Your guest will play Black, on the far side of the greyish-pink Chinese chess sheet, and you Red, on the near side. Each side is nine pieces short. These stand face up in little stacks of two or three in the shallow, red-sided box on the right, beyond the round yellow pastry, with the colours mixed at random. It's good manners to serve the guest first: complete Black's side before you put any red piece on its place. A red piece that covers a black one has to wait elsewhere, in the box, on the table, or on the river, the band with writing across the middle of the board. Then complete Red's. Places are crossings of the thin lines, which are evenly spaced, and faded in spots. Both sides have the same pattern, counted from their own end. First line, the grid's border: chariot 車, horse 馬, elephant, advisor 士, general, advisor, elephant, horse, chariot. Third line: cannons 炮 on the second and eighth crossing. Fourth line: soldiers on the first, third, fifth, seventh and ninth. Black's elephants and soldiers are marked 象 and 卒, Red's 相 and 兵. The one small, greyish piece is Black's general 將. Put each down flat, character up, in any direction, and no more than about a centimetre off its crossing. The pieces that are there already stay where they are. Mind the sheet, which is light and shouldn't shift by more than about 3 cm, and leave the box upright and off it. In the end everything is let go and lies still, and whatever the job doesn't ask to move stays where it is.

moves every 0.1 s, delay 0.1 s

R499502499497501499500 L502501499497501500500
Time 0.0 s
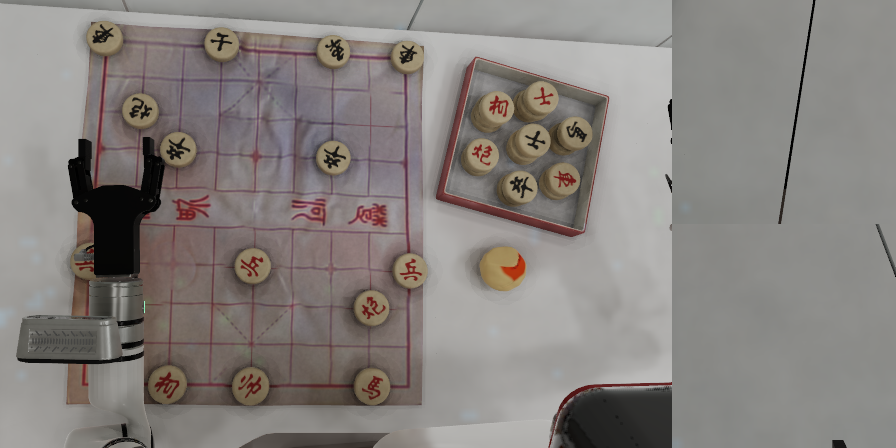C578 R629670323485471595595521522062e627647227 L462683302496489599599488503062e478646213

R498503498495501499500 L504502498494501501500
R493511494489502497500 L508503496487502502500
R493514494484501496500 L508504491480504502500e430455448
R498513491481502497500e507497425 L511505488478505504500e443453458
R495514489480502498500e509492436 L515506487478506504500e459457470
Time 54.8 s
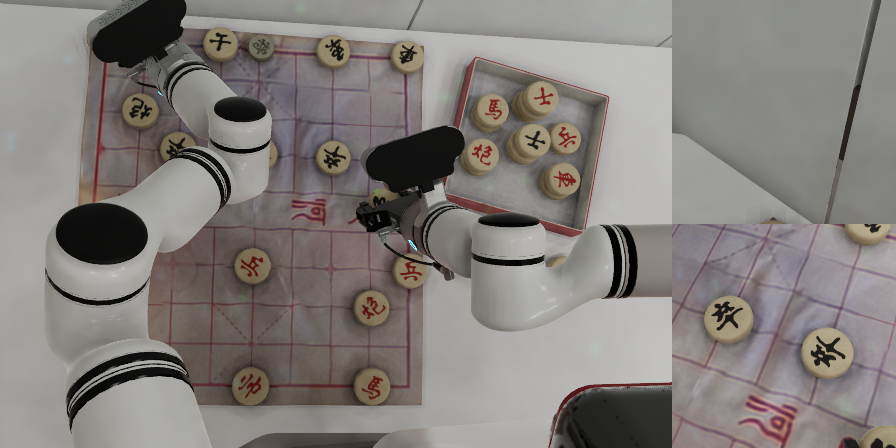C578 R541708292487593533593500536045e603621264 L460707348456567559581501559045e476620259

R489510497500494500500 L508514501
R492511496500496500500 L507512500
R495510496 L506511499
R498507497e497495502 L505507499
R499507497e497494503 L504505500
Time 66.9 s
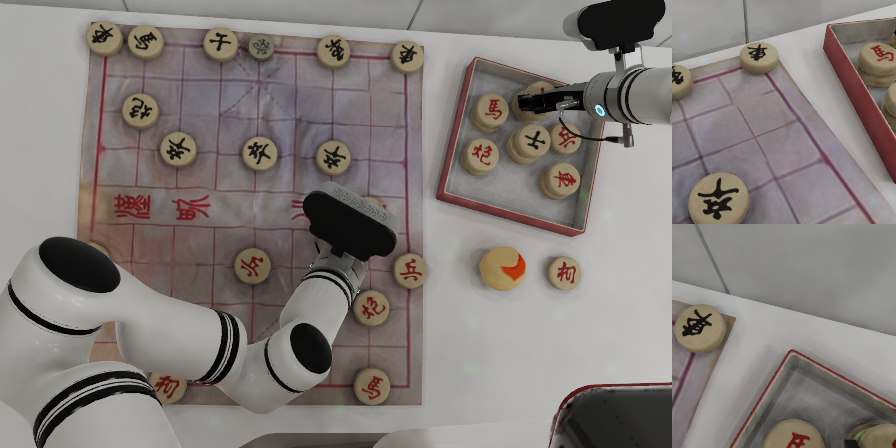C578 R596709330490593534596500528045e638610266 L538715291531578554587499451045e467621254

R499482501 L498487502
R499476503 L499482503
R500473502 L498480503
R500482503 L498487503
R500493503 L497496503
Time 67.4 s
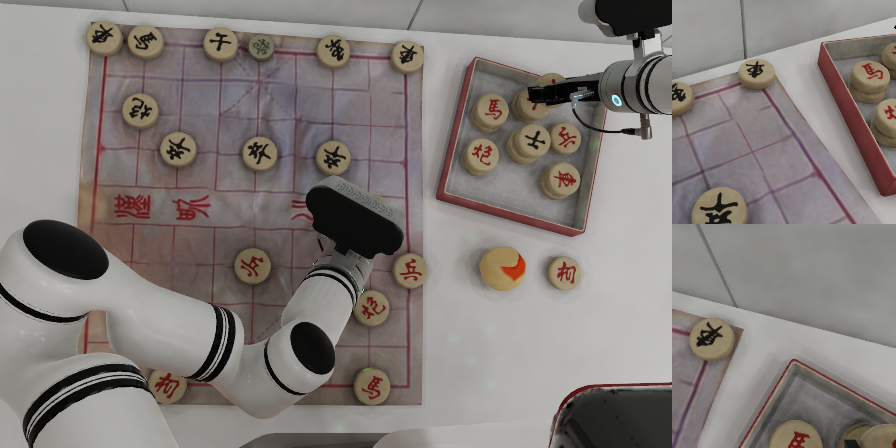C578 R596699330490593534596501528045e641605266 L538708291531578554587499451045e466617256

hold
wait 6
R496500497500500500504 L493499507500498500504
R493501494 L486498514500497500500
R491502491 L477497521501494500500
R489503488 L473496524500492500500
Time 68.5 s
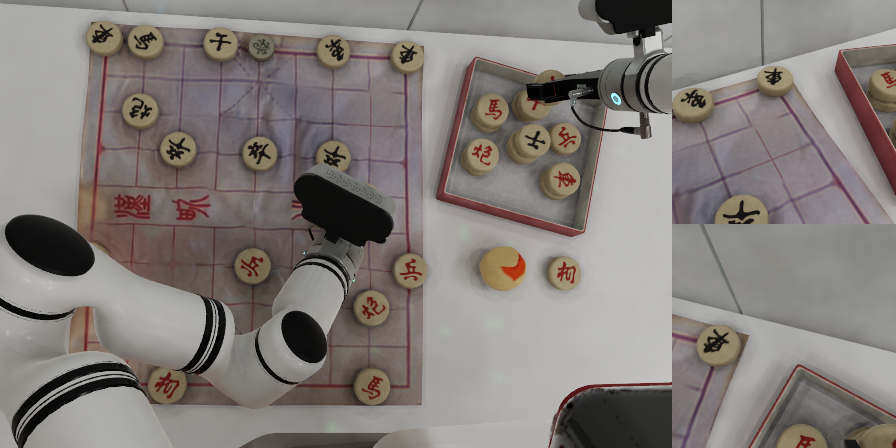C578 R594698329490593535596501527045e641604267 L534707295529578556589499454045e464614256

R489503489 L475497520500493500500
R488503488 L476496521500492501500
R487503487 L475495522500489500500
R484503485 L473493525500488500500
R491502491 L482497514500493501500
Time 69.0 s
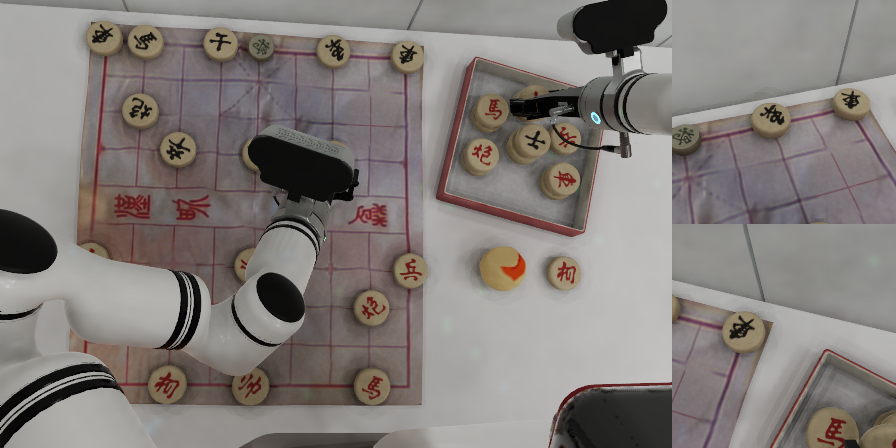C578 R588699324490593535596501527045e639605267 L521704307519578560595499470045e461609256

R490502490 L483497515500493500500
R487502486 L478497520500490500500
R481502483 L472495526500488501500
R482502483 L473497524500488500500
R481502483e490511500 L473497524500487500500
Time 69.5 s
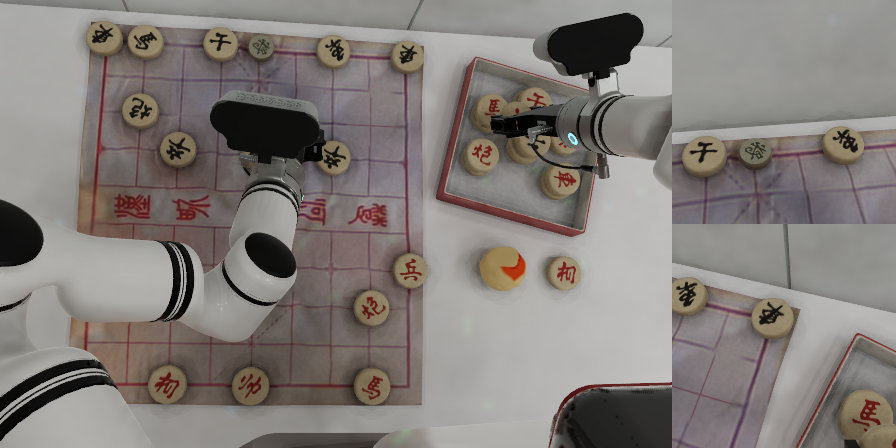C578 R582699318490593535596501527045e636606268 L509702317508578562599500487045e460606258

R483503484e490512500 L476499520500489500500
R482504482 L478499522500488500500
R481505480 L475501522500486500500
R483505484 L483500517500489499500
R482505484 L483502516500488499500
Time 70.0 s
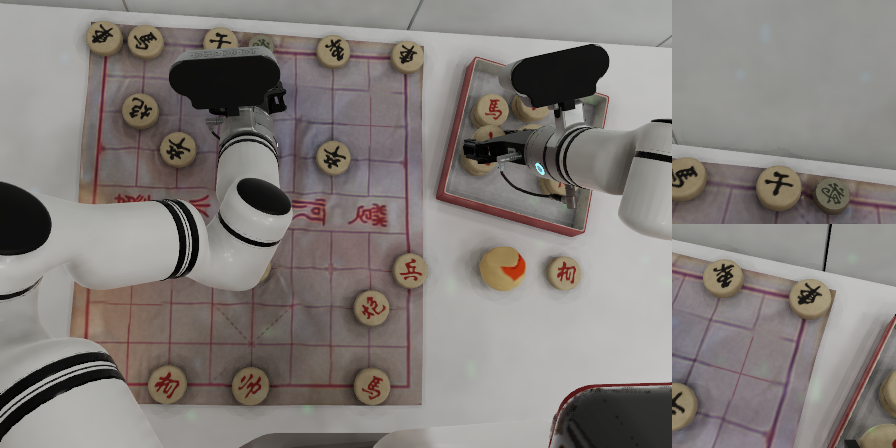C578 R573699310490593535596501527045e631610268 L496702328493578563599500511045e462604260

R479507480 L478503521500485500500
R483506484 L487502513500491500500
R484506485 L490503511500490499500
R482507483 L483505516499485499500
R476508478e479517495 L481504519499483500500e524504511
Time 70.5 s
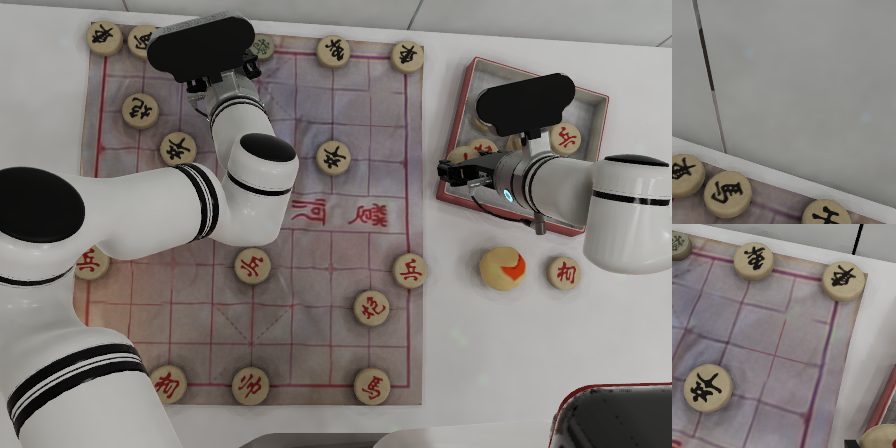C578 R565702303490593535596500526045e625614268 L485702337479578560594500533045e468606263

R478508479e479517494 L485505516500483500500
R480509480 L489506514500484499500
R482509481 L491508511499485499500
R483509484 L494509509500488499500
R485510485 L499511506500491499500
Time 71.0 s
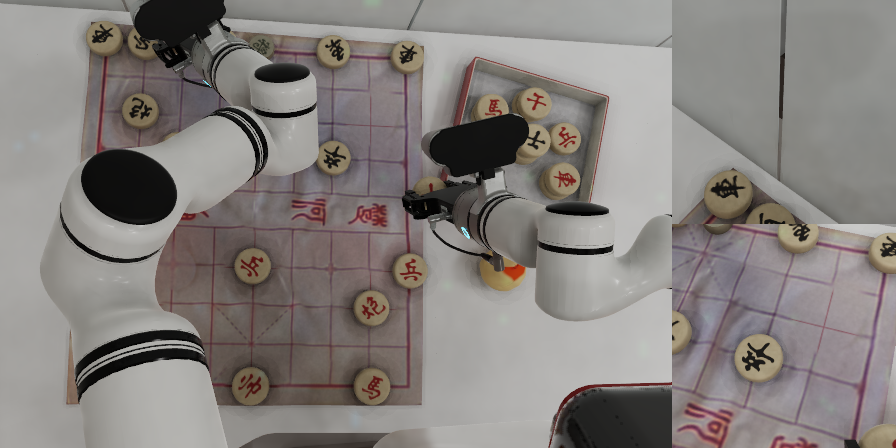C578 R555705294490593535596501527045e616620266 L475704345462577551580500560045e480610266

R490513490 L501513503499495499500
R494516493 L503514502
R498516496 L504515501
R500515496 L505514500
R500510497 L506510498
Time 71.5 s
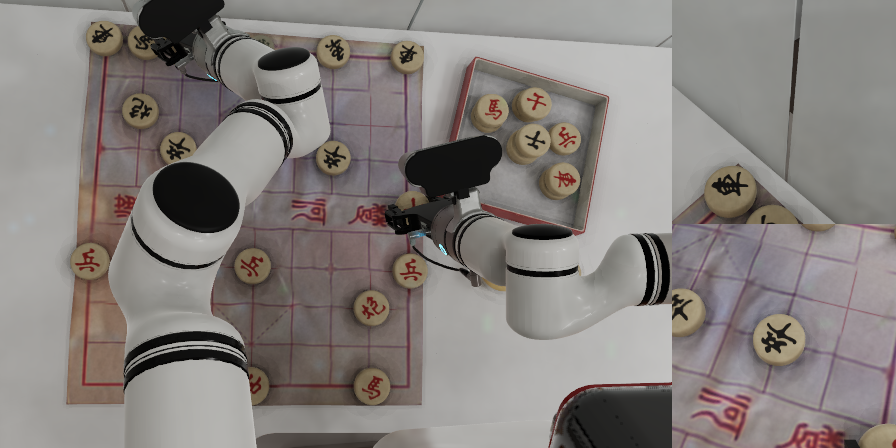C578 R551711291490593535596500527045e612623264 L473709348458577548575500566045e489615266

R500509497 L505508499
R499509497e495498501 L502507500
R500508497e495497502 L503506499
R499506499 L504506499
R501507500 L502505500
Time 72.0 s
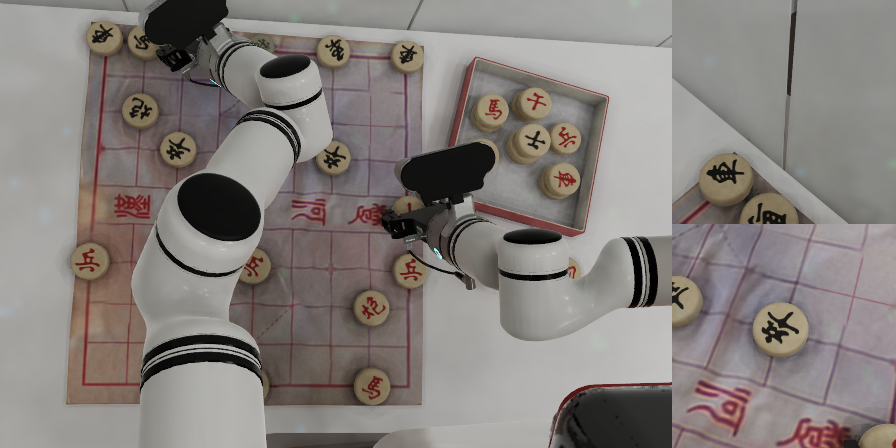C578 R551715291490593534596501527045e611624264 L474713347459578548576500565045e493618265

R500508498 L503505499
R500506496 L503506499
R500503497 L501506498
R500502497e497496502 L501504498
R500501497e497496502 L501503499
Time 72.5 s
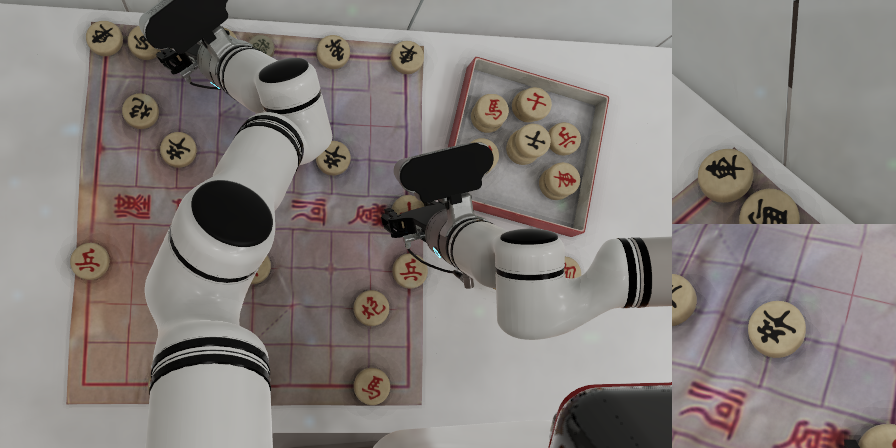C578 R551717291490593535596501527045e610624263 L474714347459578548576500566045e495619264

hold
L501501499
L502501499
hold
L498500500
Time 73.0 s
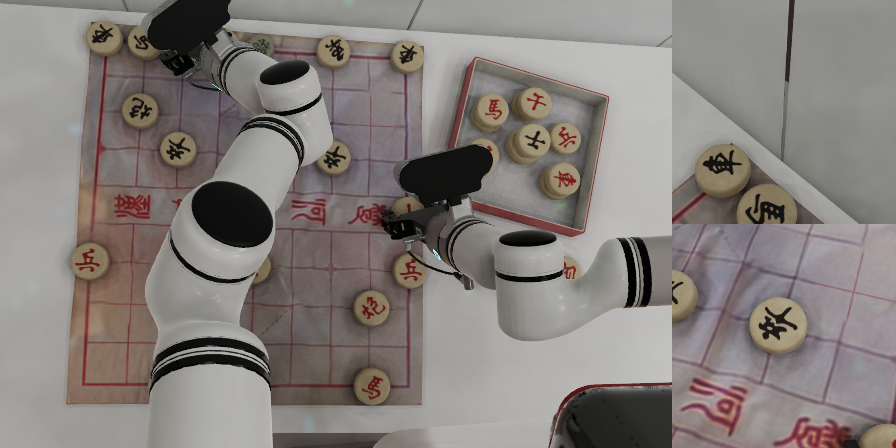C578 R551717291490593534596500528045e610623264 L475715347460578548576500565045e495619264

hold
L502501499
L502501499
hold
L498500500
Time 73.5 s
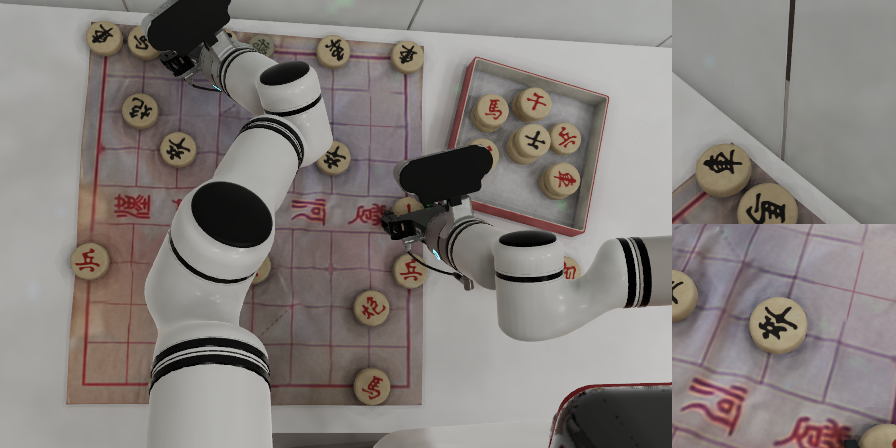C578 R551717291490593534596500527045e610623264 L475715347460578548576500565045e494619264

hold
hold
L502501500
hold
hold
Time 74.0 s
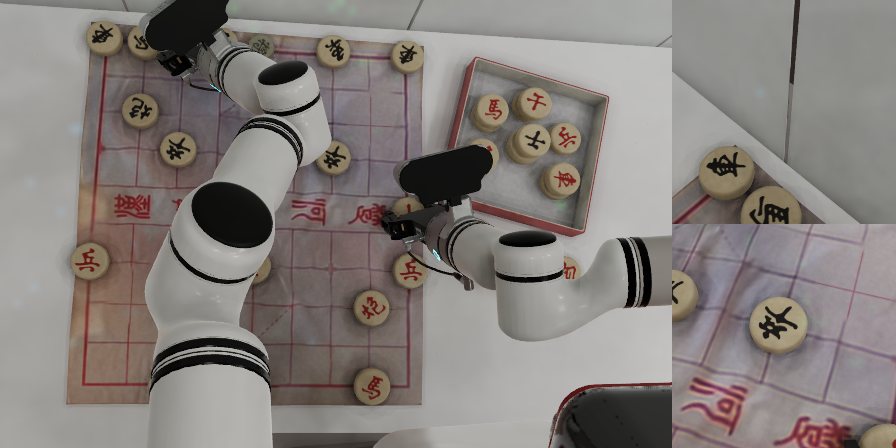C578 R551717290490593534596500528045e610623264 L474715347459578548576500565045e495620264

hold
hold
R500501500500500500514 L500499500500500500514
R500501500500500500513 L500499500500500500506
R500500501500501500508 L499499501
L498499501
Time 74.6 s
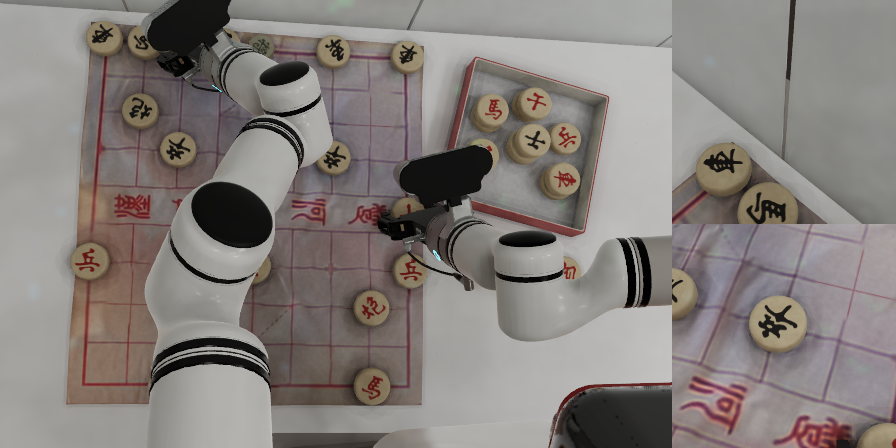C578 R551717290490593534596500527056e610623264 L474715347459578548576500565052e495620264

hold
L502501500
hold
R500499500 L500498499
R500498500 L498496499
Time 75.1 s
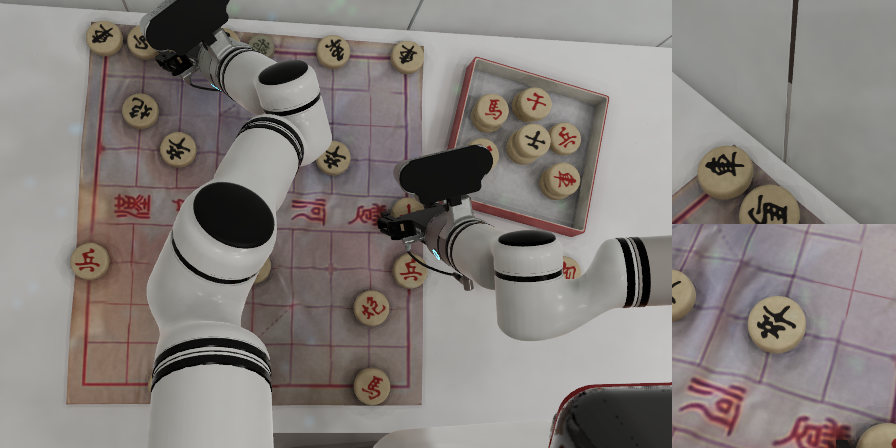C578 R552718290490593534596500527056e610623264 L475715347460578548576499565051e494619264

R499496500 L494494499
R499495501 L492493500
R500495501 L495493500
R501494502 L495493500
R501494502 L495493500
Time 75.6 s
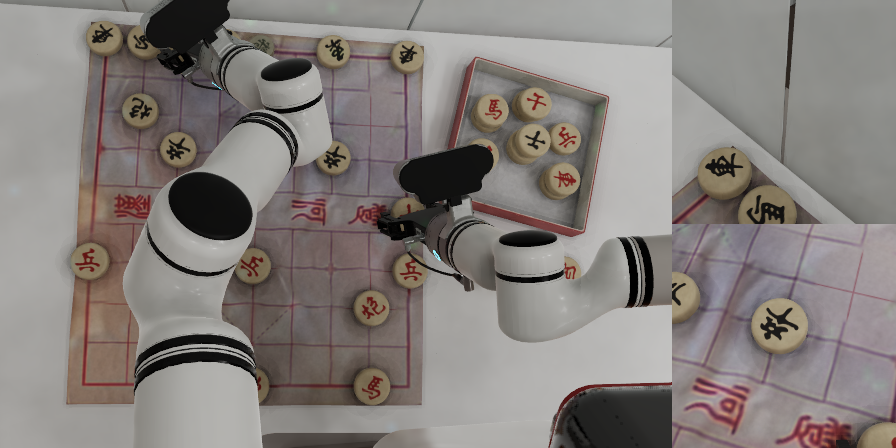C578 R551716290490594534596500527056e610623264 L475713347460578548576499565051e491617265

R501494502 L495492500
R501493501 L495491501
R501493501e499491505 L495490501
R501493502e499491506 L497489502
R501492502 L498489503
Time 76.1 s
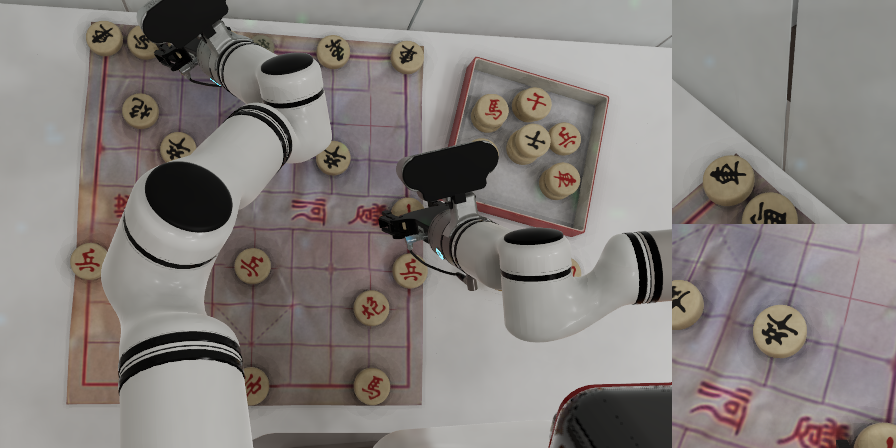C578 R551713290490594534596501527056e610620266 L475709346460578548576500565051e487614266

R503489501501499499500 L504485500501501501500
R506487502 L509482496500502501500
R512487504500498500500 L517484494500505501500
R517487505500497500500 L523487491501507501500
R519490505 L524492490501507501500
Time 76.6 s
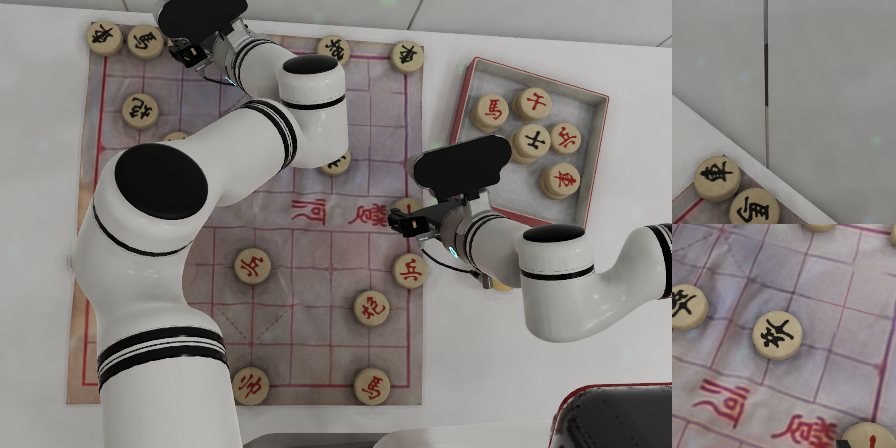C578 R554707290489593534595500530056e614617268 L482703344463578550580499560051e484609268

R521491504500498500500 L523493491501508501500
R524491504500496500500 L527494490501510501500
R527491505500497500500 L530496489501511501500
R519495503 L516497494501507502500e498504498
R519496503500498500500e521499495 L517497494501507501500e498504498
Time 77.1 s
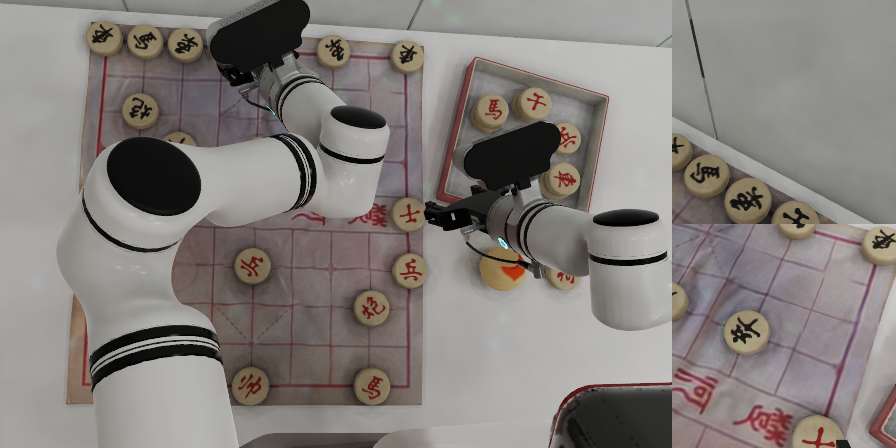C578 R564702292487593534594500535056e626612269 L497700339471577557589499546051e483607268

R523495502500495500500e528497493 L524499488500510501500
R529493505500497500500 L532499486500512501500
R519495503 L518498493501507501500
R518496503500499500500 L520499493501507500500
R522495502500496500500 L526498490501510500500
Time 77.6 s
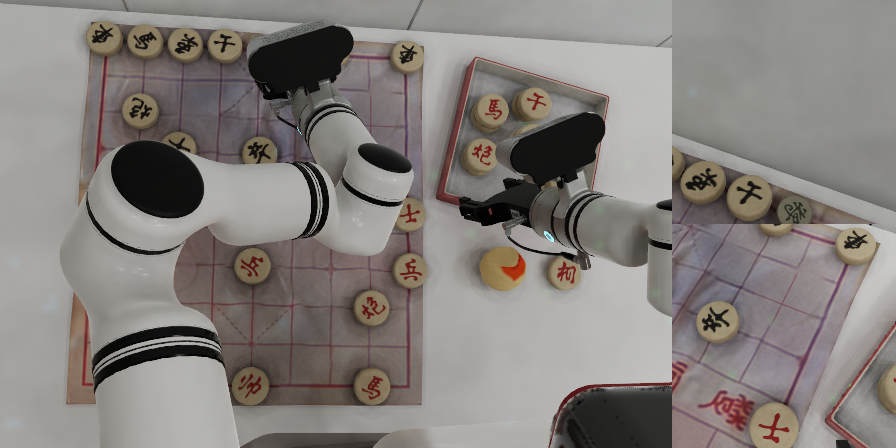C578 R573700293485593533591500541056e637609267 L510699334480577561595500532051e483608268

R529494505500496499500 L534499487500512500500
R519496503 L519499493501507501500
R519497502500499500500e519497489 L520499492501508501500
R522496501500496501500e525495485 L527499489501510501500
R530496503500497500500 L535500487500512500500
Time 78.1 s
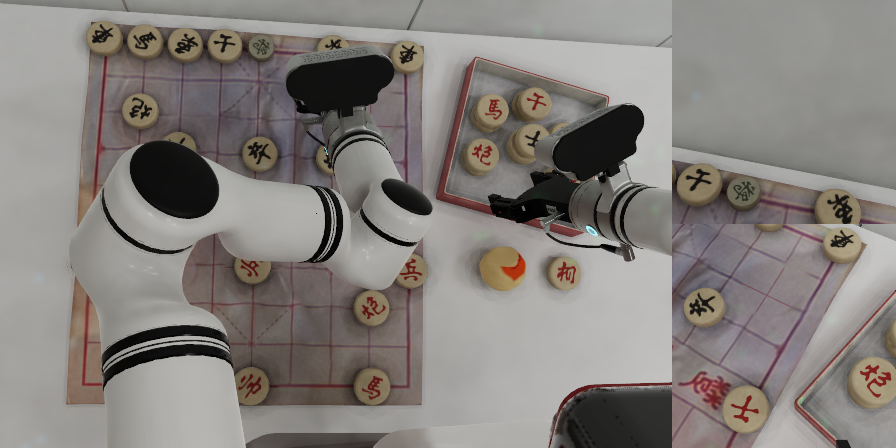C578 R583697295483593532587500548056e647604263 L523699329490576564599500515051e486609268

R520497502 L521500492500508500500
R519498503500499500500 L521501492501508500500
R521498502500496500500 L527502490501510500500
R529498503500497499500 L535502486500513500500
R520499501 L522501492500508500500
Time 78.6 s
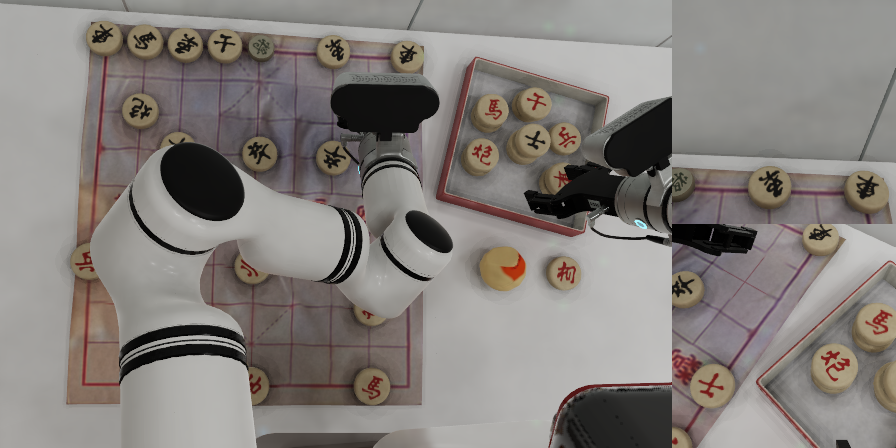C578 R593696296480593531584500554056e657598257 L537699323502575566600500497051e489610268

R518499502499499500500e512496488 L522502492501508500500e505506498
R520499501499496501500e514494485 L528503489501510500500e507507497
R527500502500498500500 L534505484500512500500
R518500501 L521503491500508500500
R516501500499498500500 L522502492501508500500
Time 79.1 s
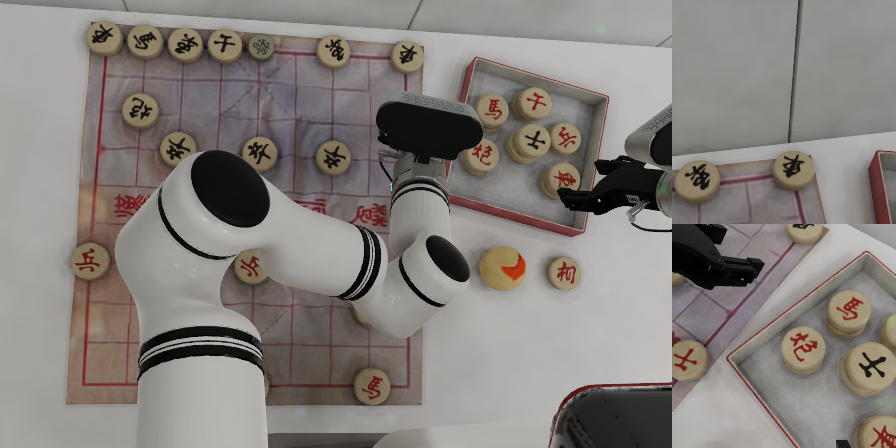C578 R603695298479593530581500559056e663594251 L551700318514575565598500480051e493612268

R518500501499496500500 L527503490501511500500
R523499502500498500500 L534504486500513500500
R522499501500496500500 L533503488501514500500
R523500501499496500500 L534503487501516500500
R518500501500498500500 L525503490501512500500
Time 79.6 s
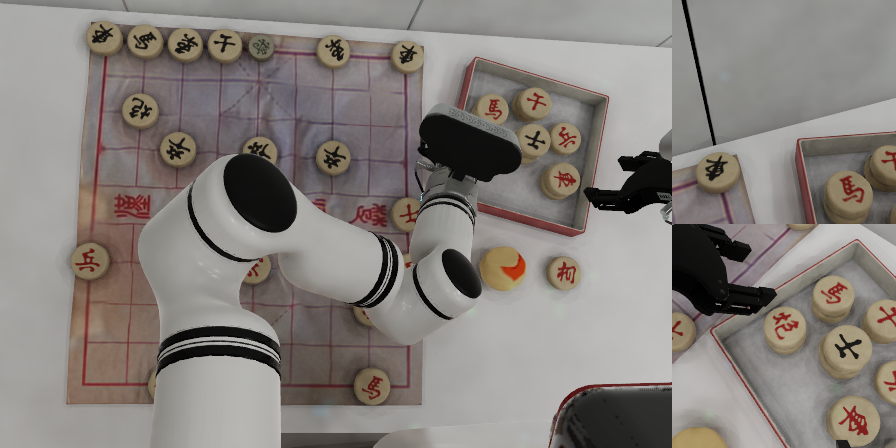C578 R612695299476593527575500566056e666589247 L566702312528574561591500459051e497612268

R516499501500498500500e506499491 L522502492501510499500
R516500500499496500500 L522502491501511500500
R514500500 L519501492500510500500
R511499499499500500500 L516501494500507500500
R510498501500498500500 L512501497501505500500
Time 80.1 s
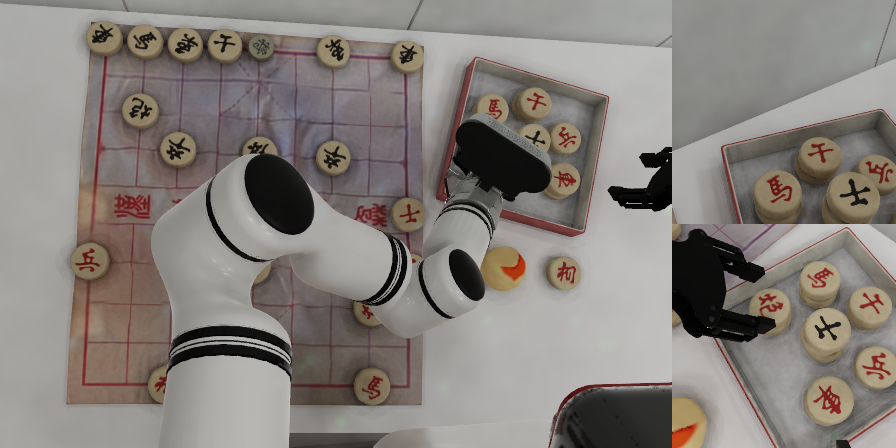C578 R619694299475593525571500570056e668587244 L577703308539573555582499443051e500612268

R509499501 L511501496501505500500
R507500499 L509501496500504500500
R507499500 L507500497
R507499500 L506500498
R507499500 L507500498
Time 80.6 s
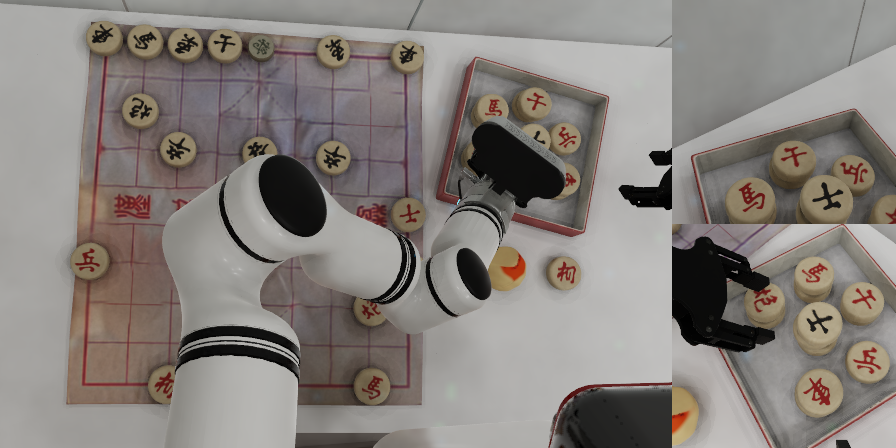C578 R622694300474593525570500571056e669587243 L582703306543573553578499438051e502612268

R507499500500499500500 L506500499501501500500
R507499501 L506501498
R505500499 L503501500
R502500499
hold
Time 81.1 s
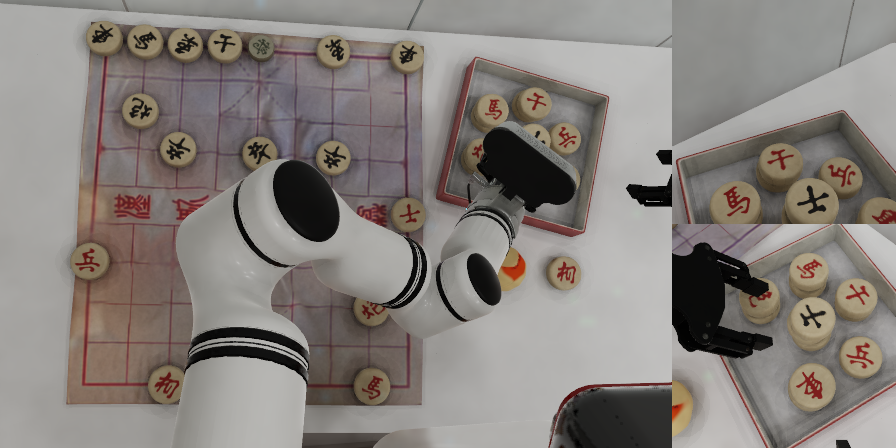C578 R624694300474593525569500572056e670587242 L585703305543573553578499437051e504612268

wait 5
L506499506500500501507
L511498513500500501507
L516497516
L515499515
L512500510
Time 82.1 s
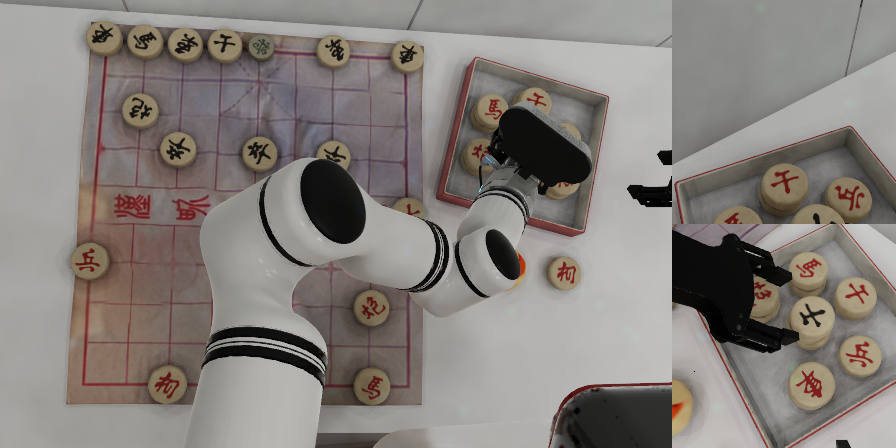C578 R624694300474593525570500572056e670587242 L589702311542573554578501437057e508611268

L509503507
L508505506
L507505505
L505505503
L503505501
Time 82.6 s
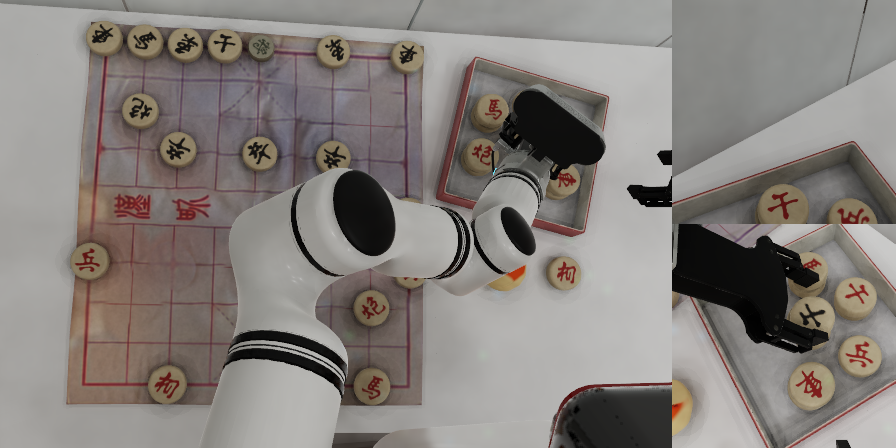C578 R624694300474593525570500572056e670587242 L593704315543573553578501437057e513611266

L501507500
L501508500
L500508500
L500506499
L500503499
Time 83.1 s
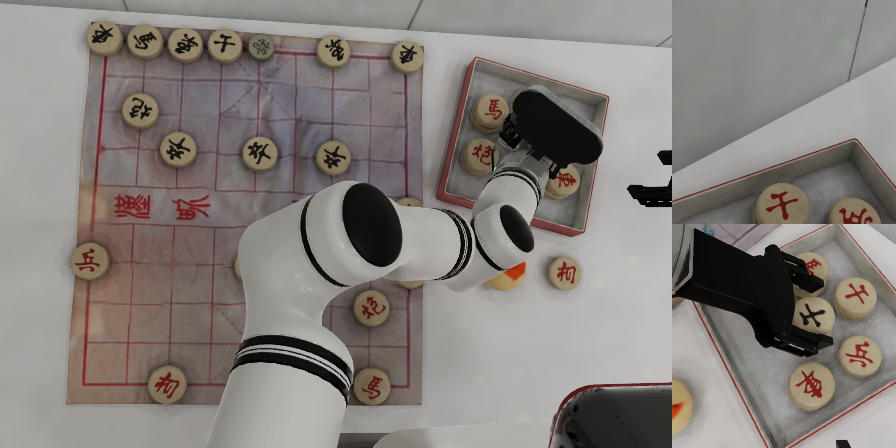C578 R624694300474593525570500572056e670587242 L594707316543573553578501437057e515613265

hold
hold
hold
L499501500500500500480
L499501500500500500480
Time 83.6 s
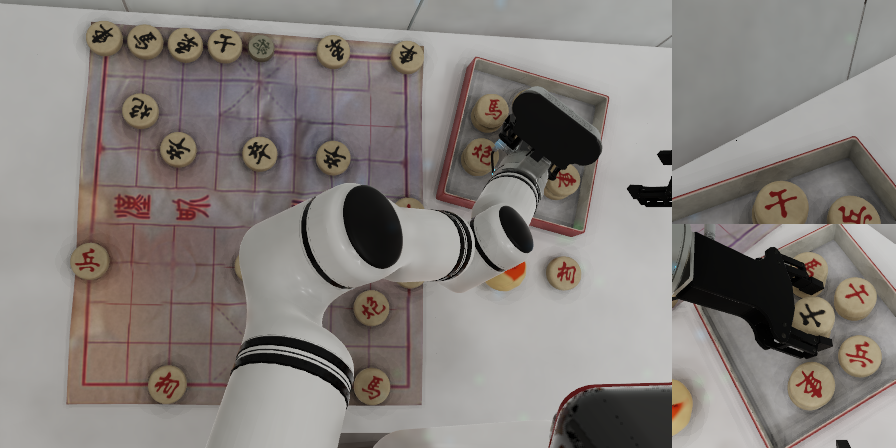C578 R624694300474593525570500572056e670587242 L594707316543573553578500437053e515614265

L500500500500500500488
L500500500500500500494
L500500500500500500494
L500500500500500500494
L500498500500500500504
L500496500
L500488501
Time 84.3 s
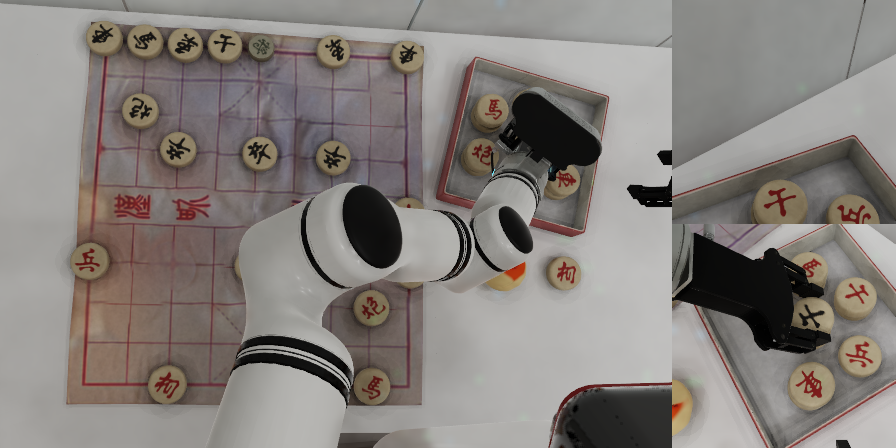C578 R624694300474593525570500572056e670587242 L594707315543573553577500437044e514613265

L499482503
L499475504
L498472505
L498481506
L498492506
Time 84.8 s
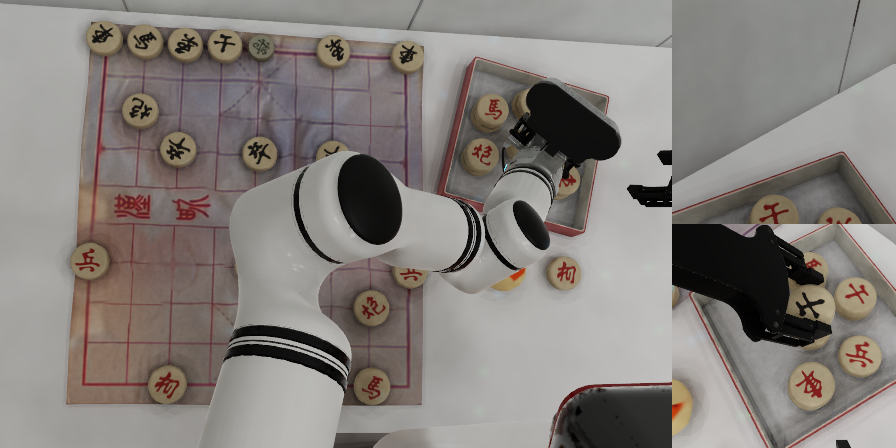C578 R624694300474593525570500572056e670587242 L594698315543573552577500437044e513606268

L500498502
hold
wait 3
L491500504
L482500508
L471501513
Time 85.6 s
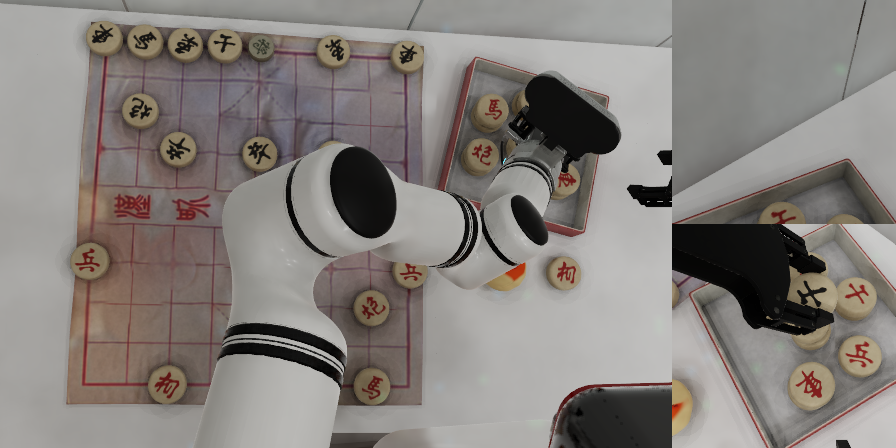C578 R624694300474593525570500572056e670587242 L592697316543573553577500437044e511605269

L467500514499498500500
L471501512
L472500512
L468500512
L464499515
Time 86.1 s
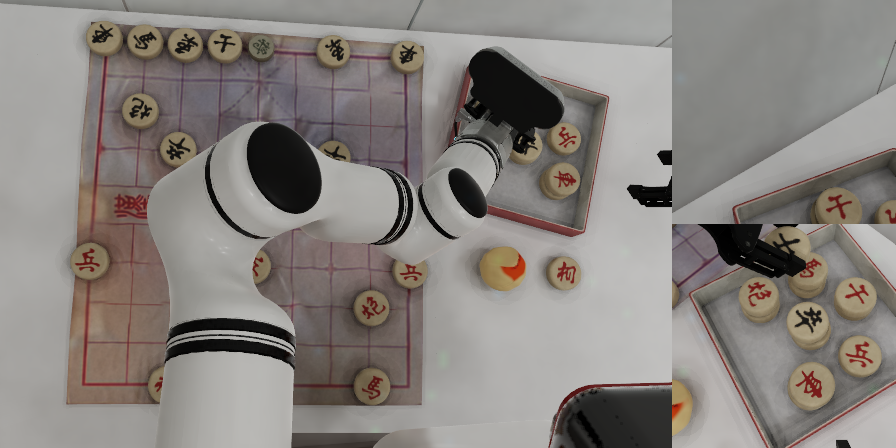C578 R624694300474593525570500572056e670587242 L578697322543573553578500437044e499603271

L465499515500498500500
L465500513
L466500513
L465501513500498500500
L465502513
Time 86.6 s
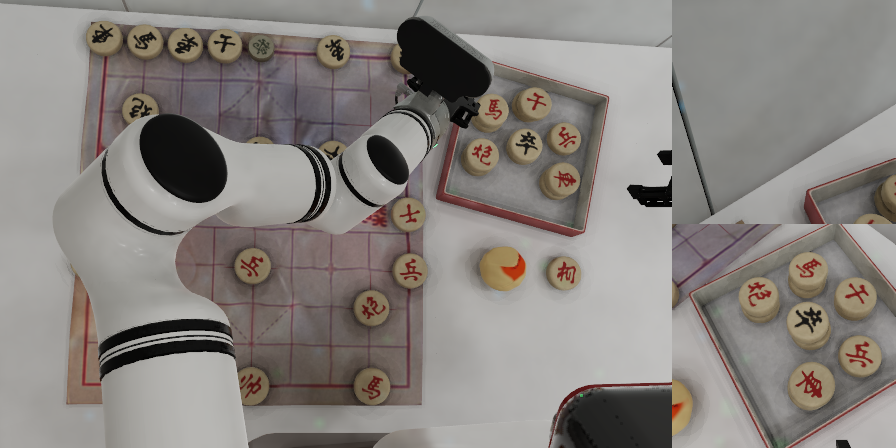C578 R624694300474593525570500572056e670587242 L560696329542573554579500439044e485602270

L466503513
L466503514
L465505513500498500500
L465506512
L466507511
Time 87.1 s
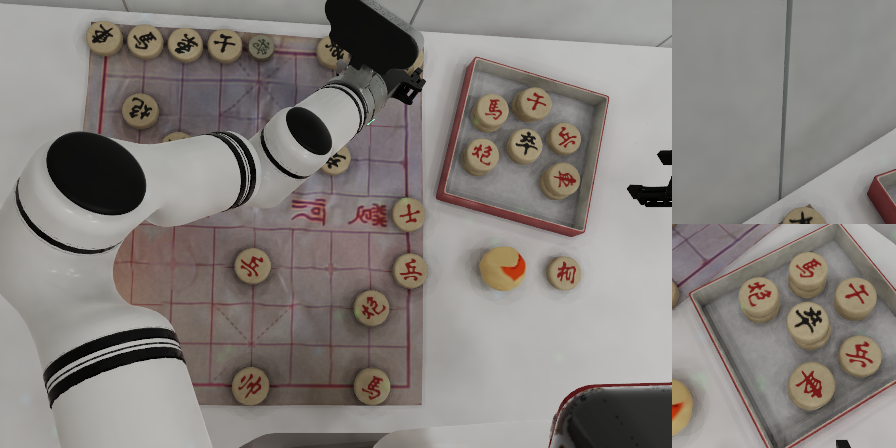C578 R624694300474593525570500572056e670587242 L543698336540573555581500441044e474603267

L466507512
L470507509499499500500
L471508508
L470509510500499500500
L478508506
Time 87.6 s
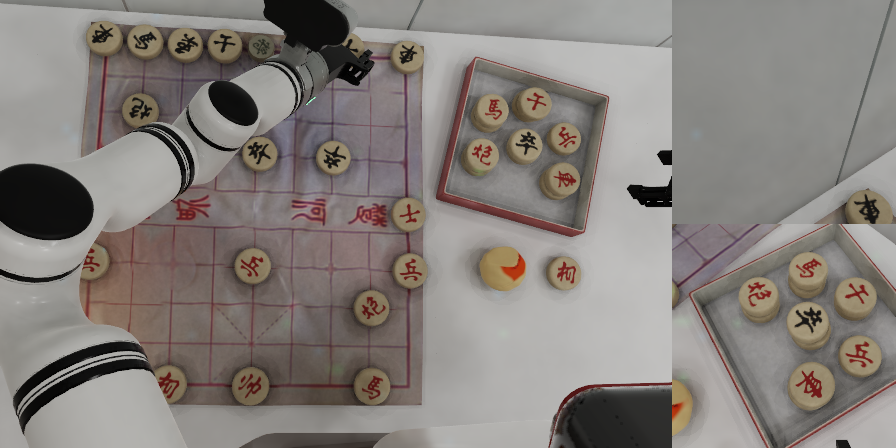C578 R624694300474593525570500572056e670587242 L527700343540573556581500442044e467606262

L484509502499499500500
L482509505
L477513506499498500500
L483514502
L493516499
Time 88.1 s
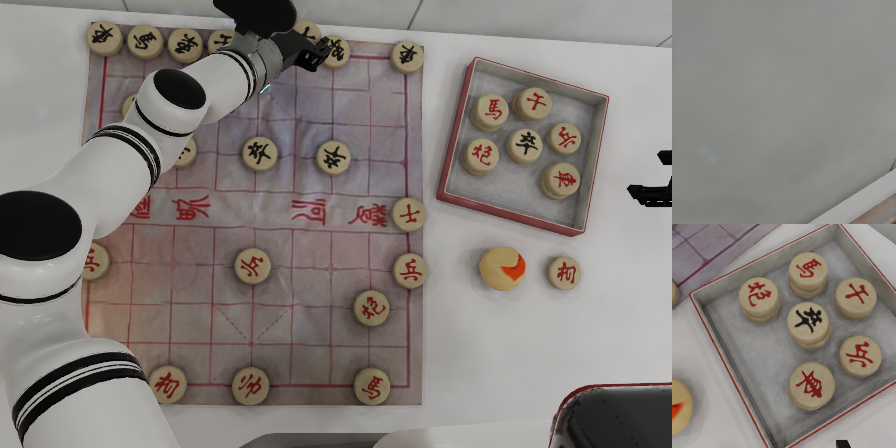C578 R624694300474593525570500572056e670587242 L515704347537573557583501444044e466611259

L496517499e509521493
L502512496e506515494
L504513492
L504511496
L503508497
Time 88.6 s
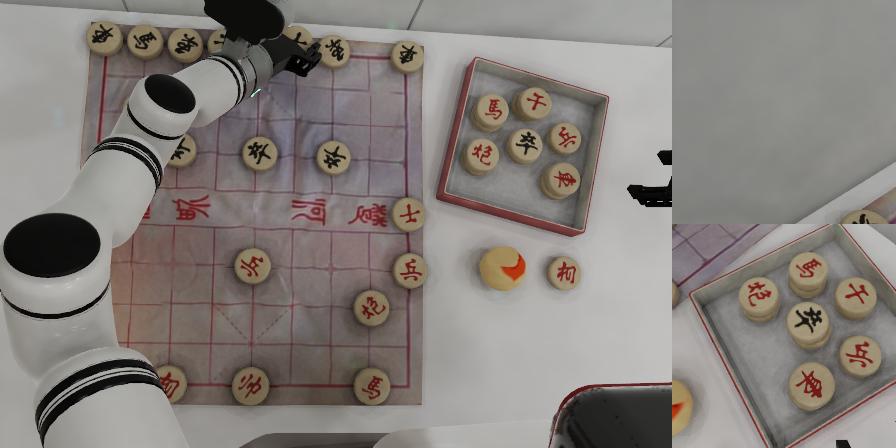C578 R624694300474593525570500572056e670587242 L513709347538573557583501444044e469618257

L504508496
L503508497
L502507497
L502506497
L502507498
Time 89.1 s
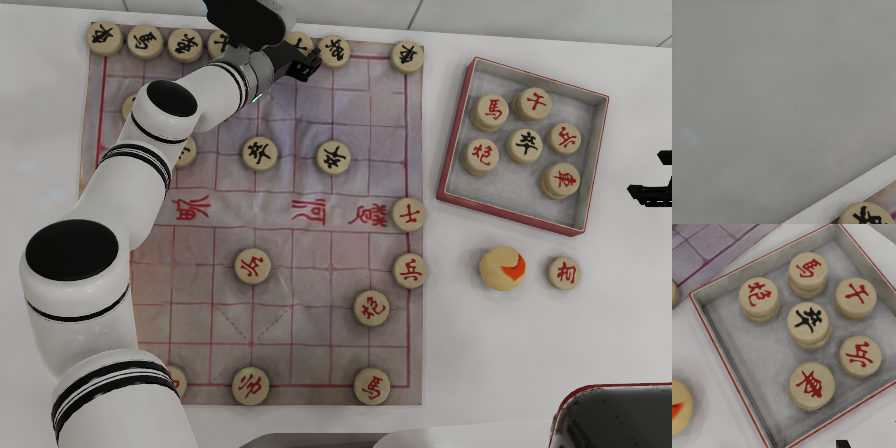C578 R624694300474593525570500572056e670587242 L514712347538573557583501444044e472621257

L502507498
L502506498
L502503499
L503502499
L503500499
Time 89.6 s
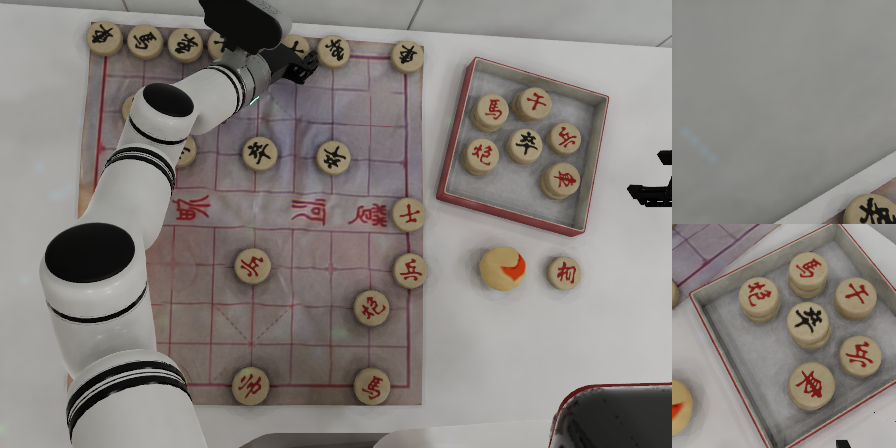C578 R624694300474593525570500572056e670587242 L513715347537573557583501444044e475623257

L503500498
L502501499
L498501500
hold
L503500499
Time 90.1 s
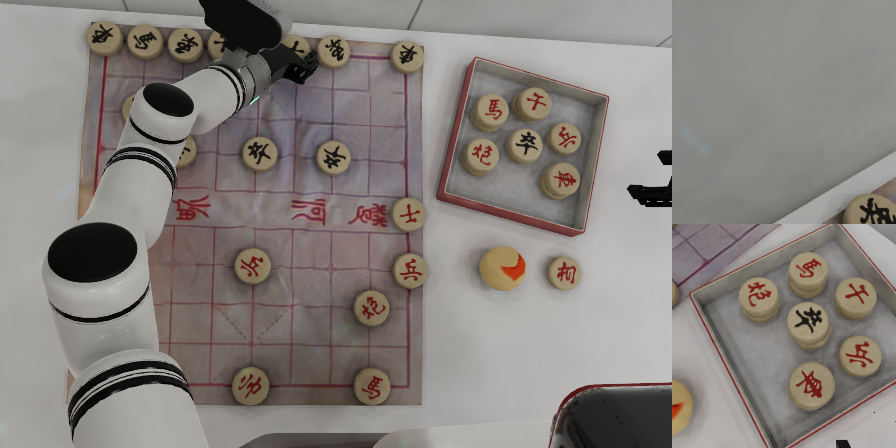C578 R624694300474593525570500572056e670587242 L513715347538573557583500444044e475623257

hold
hold
hold
hold
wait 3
L500500500500500500514
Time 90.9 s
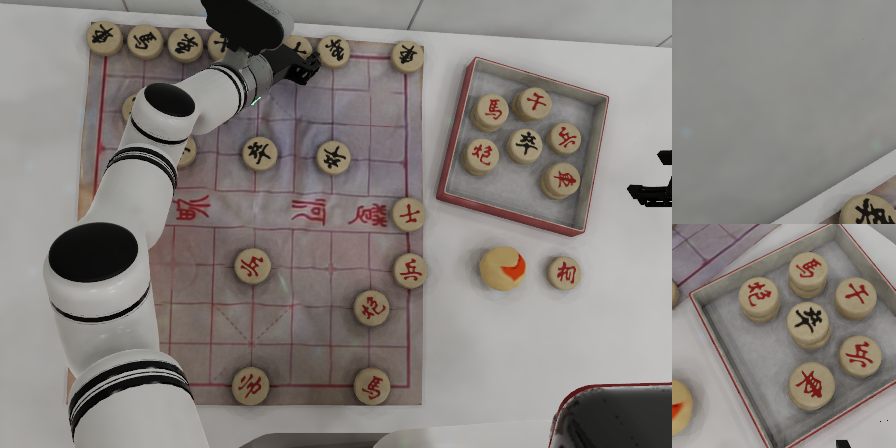C578 R624694300474593525570500572056e670587242 L514715347538573556583500444044e475623257

L500500500500500500508
hold
hold
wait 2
L499497500
L498495501
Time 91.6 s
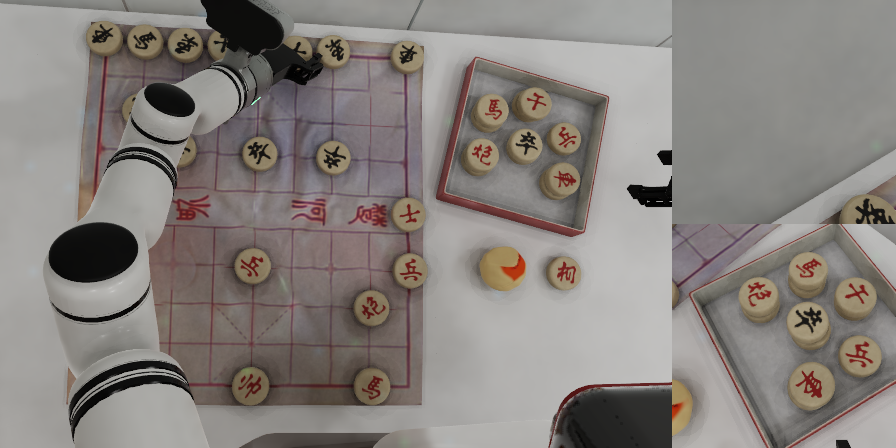C578 R624694300474593525570500572056e670587242 L514715347538573556583500444053e475623257

L495493502
L494493502
L495492501
L494492501
L496488501
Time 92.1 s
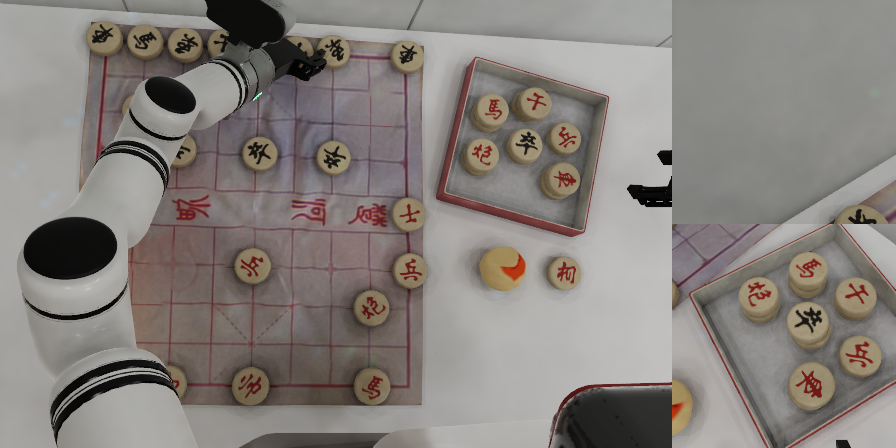C578 R624694300474593525570500572056e670587242 L515711347539573556583499444053e471619257

L497484500
L501481499
L504481497501500501500
L514485492500502501500
L521489488500502502500
